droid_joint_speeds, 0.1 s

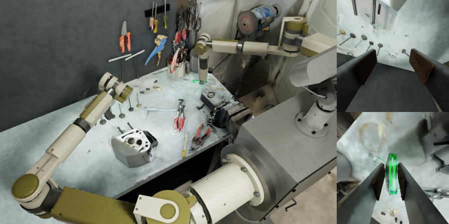R joints -13 88 -38 -104 -81 -19, 662 -229 75, 4 -9 -100, -83 54 -8, 23. L joints 2 45 -102 -67 86 97, 575 376 235, 33 16 -93, -43 90 0, 59. Camera -121 442 1069, 54 -31 -78, -50 -86 0

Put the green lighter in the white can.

[0.01, -0.29, -0.64, -0.56, -0.01, -1.22, 0.77, 0.00, 0.00, 0.00, 0.00, 0.00, 0.00, 0.29]
